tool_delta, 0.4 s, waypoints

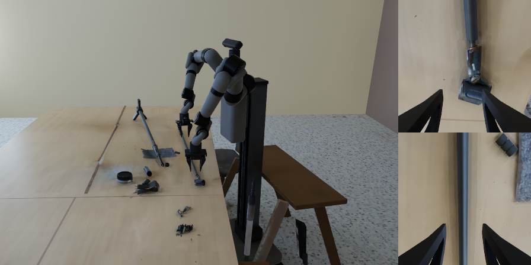R -85 761 2035, 4 98 -20, -98 0 -17, 39. L -18 761 1573, -1 100 -1, 100 1 9, 43. Camera 833, 0 34 94, 100 0 0

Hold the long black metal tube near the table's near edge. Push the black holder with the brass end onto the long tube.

R503499499500500499501 L502500500498501499502
